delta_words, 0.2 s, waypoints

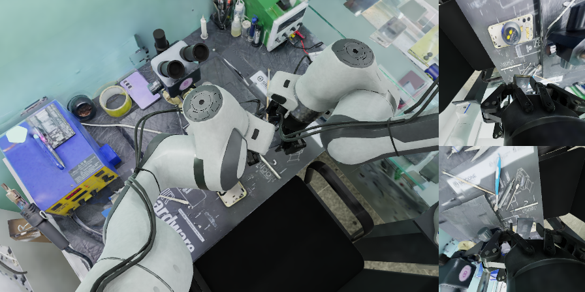R 144 782 287, -24 97 -9, 33 -1 -94, 67. L 84 782 267, 32 94 11, -34 1 94, 41. Camera 937, 0 95 32, 100 0 0

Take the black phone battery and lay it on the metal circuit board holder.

R right 7 up 15 away 3 ccw 1 close 1 L near 2 tipaway 0 close 40
